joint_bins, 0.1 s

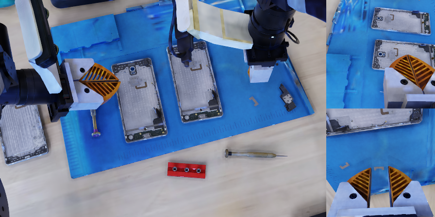R joints 11 106 73 -58 0 -67, 321 -189 36, -2 -1 -100, 98 -21 -1, 28. L joints 0 112 65 -40 60 85, 337 81 65, 2 -86 -50, -100 -2 1, 0. Camera 28 71 771, 32 -9 -94, -27 -96 0

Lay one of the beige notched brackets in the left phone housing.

128 129 127 130 128 128 73 128 128 128 128 128 128 0
